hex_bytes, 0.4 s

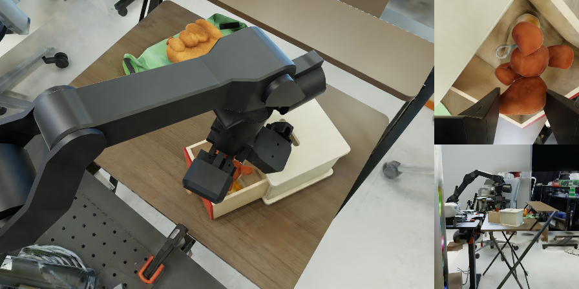R 2 501 230, -18 98 9, -43 1 -90, 34. Camera 610, 0 90 45, 100 0 0

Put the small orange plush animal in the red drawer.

8507F996080080080071C
